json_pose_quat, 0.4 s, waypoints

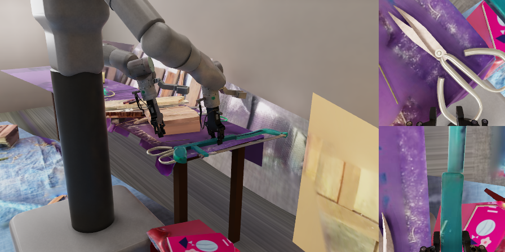R 373 -306 64, 17 -1 -99, -5 -100 1, 29. L 236 -144 73, 19 -19 -96, -71 -70 0, 26. Camera -376 -1157 500, 56 76 -32, 81 -59 0
{"right": {"position": [0.373, -0.306, 0.064], "rotation": [0.005, 0.996, -0.027, 0.084], "gripper": 0.029}, "left": {"position": [0.236, -0.144, 0.073], "rotation": [0.052, 0.914, -0.383, 0.126], "gripper": 0.026}}

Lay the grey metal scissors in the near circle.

{"right": {"position": [0.375, -0.307, 0.064], "rotation": [0.005, 0.996, -0.028, 0.086], "gripper": 0.000}, "left": {"position": [0.254, -0.151, 0.019], "rotation": [0.056, 0.912, -0.387, 0.128], "gripper": 0.025}}
